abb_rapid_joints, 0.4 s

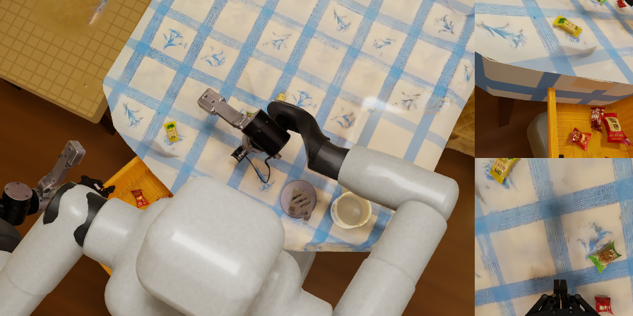R joints 75 10 -106 -94 99 58 -23, 290 80 49, 2 19 -98, 97 -23 -3, 1. L joints 63 16 -30 -96 -15 3 -55, 66 339 -55, 50 -48 -72, -35 -87 33, 4. Camera 46 -26 1400, 16 8 -98, 45 -89 0
T_ROB_R: MoveAbsJ [75.3,9.9,-106.5,-93.8,98.7,58.3,-22.9], vmax, fine, tool0;
T_ROB_R: g_MoveTo 0.7;
T_ROB_L: MoveAbsJ [63.2,16.5,-29.9,-96.4,-14.8,2.7,-55.3], vmax, fine, tool0;
T_ROB_L: g_MoveTo 3.7;

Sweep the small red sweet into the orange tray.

T_ROB_R: MoveAbsJ [85.4,10.7,-116.4,-90.0,82.6,53.5,0.8], vmax, fine, tool0;
T_ROB_R: g_MoveTo 1.8;
T_ROB_L: g_MoveTo 0.0;
